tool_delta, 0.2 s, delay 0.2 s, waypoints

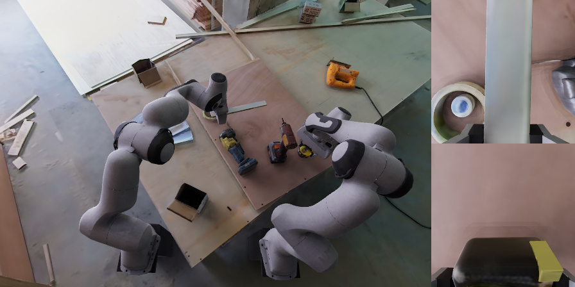R 510 1118 538, -33 91 -26, 63 0 -78, 68. L 29 1071 732, 0 100 0, 28 0 -96, 32. Camera 1224, 2 89 45, 100 -2 0

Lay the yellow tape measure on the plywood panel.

R504492521501497503459 L500500500500500500468
